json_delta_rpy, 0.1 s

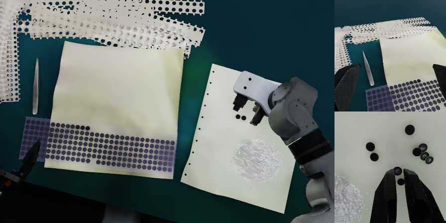R 304 -203 30, 8 16 -98, 86 -50 -1, 9. L 229 278 157, 87 -38 -31, -38 -92 6, 82. Camera 149 -1 864, 17 0 -98, 0 -100 0

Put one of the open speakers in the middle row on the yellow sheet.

{"right": {"position": {"x": -0.4, "y": 5.8, "z": 2.6}, "rotation": {"roll": 0.2, "pitch": 0.0, "yaw": 0.0}, "grip": 0.01}}
